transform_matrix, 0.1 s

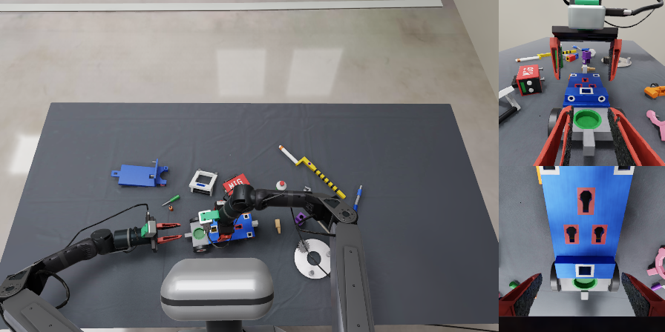R 402 45 85, -5 39 -92, -99 -16 -1, 97. L 377 180 107, 15 -98 -11, -99 -15 0, 31. Camera 65 -30 1208, 45 -3 -89, -3 -100 2
right matrix: 0.150 -0.987 -0.052 0.402 -0.907 -0.158 0.391 0.045 -0.394 -0.012 -0.919 0.085; gripper: 0.097
left matrix: 0.015 -0.988 0.152 0.377 -0.108 -0.152 -0.982 0.180 0.994 -0.002 -0.109 0.107; gripper: 0.031

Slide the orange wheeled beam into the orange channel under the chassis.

right matrix: 0.148 -0.987 -0.059 0.403 -0.909 -0.159 0.386 0.037 -0.391 -0.003 -0.921 0.087
left matrix: 0.014 -0.988 0.151 0.377 -0.107 -0.151 -0.983 0.180 0.994 -0.002 -0.108 0.108; gripper: 0.032
